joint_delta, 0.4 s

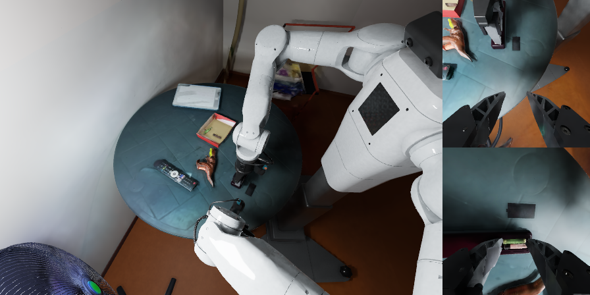R joints -9 -64 -23 -102 -7 13 57, 339 -13 28, 5 10 -99, 43 90 11, 48. L joints 8 -33 13 -94 -17 4 -66, 367 176 85, -16 -34 -93, -90 44 0, 40. Camera 398 336 753, 3 -57 -82, -100 -5 0

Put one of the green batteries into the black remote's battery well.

R513444505550532499565474 L500500500500500500500499
